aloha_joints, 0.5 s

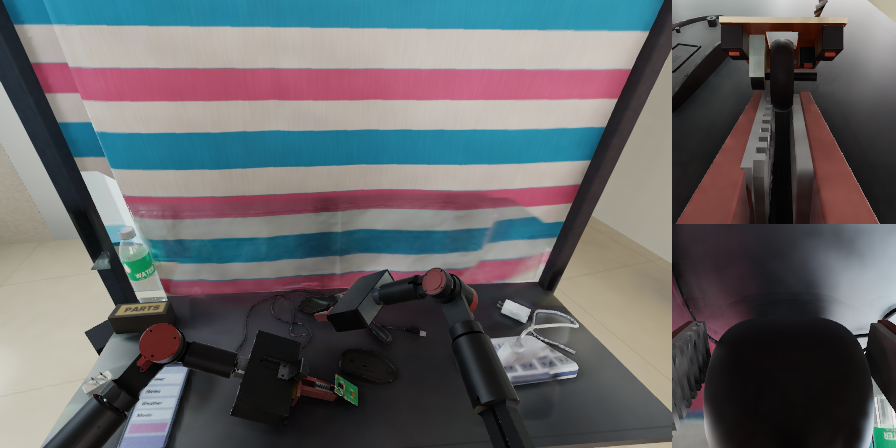R joints 144 -112 -75 -47 17 69 123, 634 20 29, 41 65 -64, -84 54 1, 60. L joints -106 -88 121 -94 -69 71 62, 439 15 17, -5 -93 -36, -100 6 0, 6. Torso joints 397. Base. Camera 100 0 591, 85 0 -53, 0 -100 0
[-1.858, -1.544, 2.112, -1.647, -1.210, 1.235, 1.075, 0.08, 2.519, -1.947, -1.309, -0.818, 0.288, 1.212, 2.147, 0.86, 0.397, 0.000, 0.000, 0.000]

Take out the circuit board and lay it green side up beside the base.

[-1.857, -1.544, 2.111, -1.638, -1.211, 1.233, 1.086, 0.01, 2.498, -1.943, -1.310, -0.835, 0.296, 1.213, 2.134, 0.80, 0.397, 0.000, 0.000, 0.001]
